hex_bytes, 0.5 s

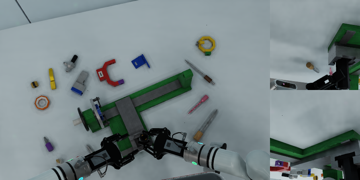R 30 983 130, -82 48 31, -36 -1 -93, 26. L -19 941 106, 77 47 43, -53 10 84, 46. Camera 1063, 0 96 27, 100 0 0

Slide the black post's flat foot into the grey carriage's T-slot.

7D984E848800800800FFF800800800800800800418
